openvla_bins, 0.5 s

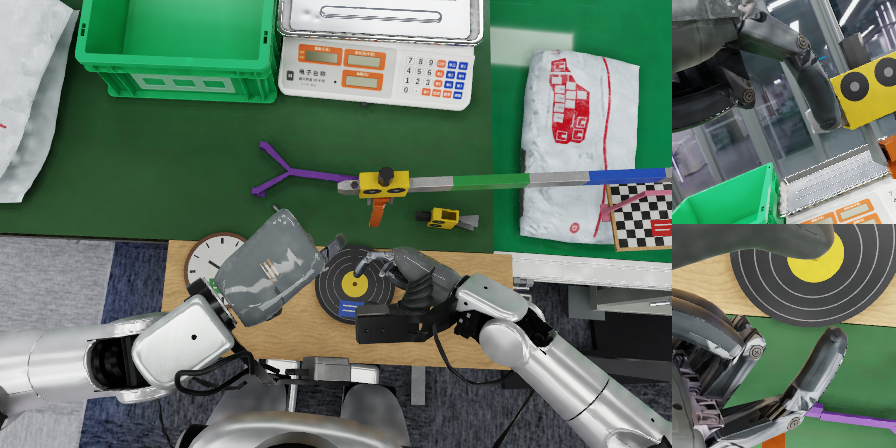R 42 94 792, -61 42 68, -28 -91 31, 38, tips 70 131 112, 68 149 132, 26 100 80, 22 99 84, 8 124 87. L -23 40 633, 33 -34 88, -67 58 47, 65, tips 47 -114 133, 25 -156 151, -11 -109 87, -17 -112 85, -26 -133 88. Camera 908, 0 -20 -98

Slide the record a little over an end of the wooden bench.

110 142 144 128 186 86 138 130 123 132 129 132 128 128 128 128 128 128 128 128 128 128 128 128 128 128 128 128 168 128 128 128 128 128 128 128 128 128 128 128 128 128 128 128
